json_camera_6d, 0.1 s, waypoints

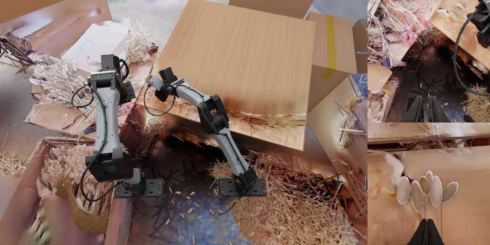R -151 -161 1133, -59 5 81, 41 -85 35, 2. L -239 -97 831, -7 9 99, 94 -33 9, 9. Camera 1455, 1 -47 -88
{"right": {"position": [-0.151, -0.161, 1.133], "rotation": [-0.701, -0.532, -0.475, 0.406, -0.845, 0.347], "gripper": 0.002}, "left": {"position": [-0.239, -0.097, 0.831], "rotation": [-0.339, -0.939, 0.063, 0.939, -0.333, 0.092], "gripper": 0.009}}

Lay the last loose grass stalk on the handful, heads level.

{"right": {"position": [-0.152, -0.156, 1.137], "rotation": [-0.699, -0.530, -0.480, 0.395, -0.846, 0.359], "gripper": 0.008}, "left": {"position": [-0.240, -0.097, 0.831], "rotation": [-0.342, -0.938, 0.058, 0.937, -0.336, 0.092], "gripper": 0.088}}
